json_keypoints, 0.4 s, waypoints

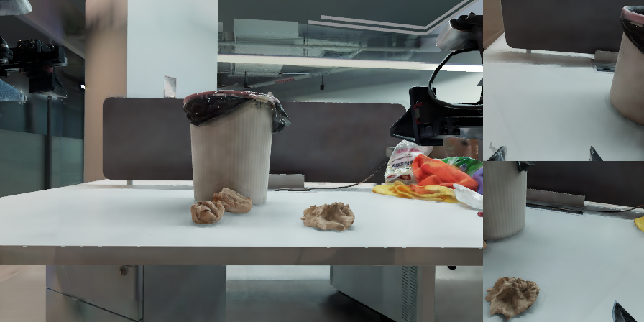R 288 -246 151, 97 20 -14, 21 -98 4, 88. L 316 285 201, 99 2 -14, 4 -99 13, 57. Camera -47 -18 112, 100 3 -1, 3 -100 2
{"right": {"points": [171.9, -269.4, 167.1, 277.3, -192.9, 148.5, 299.5, -298.3, 153.0]}, "left": {"points": [197.1, 282.6, 217.8, 317.5, 247.5, 205.8, 314.3, 323.5, 195.8]}}

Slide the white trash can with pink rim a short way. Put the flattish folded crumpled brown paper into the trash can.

{"right": {"points": [273.7, -199.1, 149.5, 345.9, -95.7, 112.0, 401.0, -188.2, 118.1]}, "left": {"points": [338.0, 228.5, 301.5, 454.4, 191.5, 271.0, 447.5, 264.2, 250.6]}}
